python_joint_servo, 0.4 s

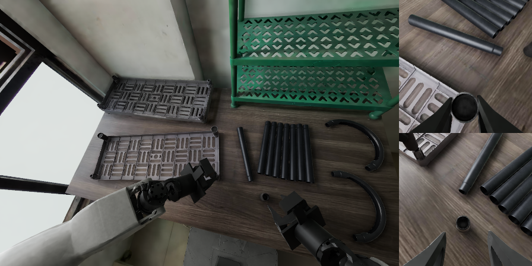R joints -2 -58 55 117 -42 -24 -12, 363 -115 94, 50 50 -71, 71 -71 0, 45. L joints 0 47 -45 -110 29 29 3, 410 82 83, 47 -55 -69, -76 -65 0, 27. Camera 333 -2 623, 37 27 -89, 21 -96 -20
right.servo_j([-0.039, -1.011, 0.960, 2.049, -0.731, -0.413, -0.202])
right.gripper.move(0.045)
left.servo_j([-0.006, 0.812, -0.787, -1.925, 0.505, 0.510, 0.054])
left.gripper.move(0.027)

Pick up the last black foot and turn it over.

right.gripper.move(0.046)
left.servo_j([-0.004, 0.805, -0.790, -1.914, 0.502, 0.500, 0.056])
left.gripper.move(0.000)
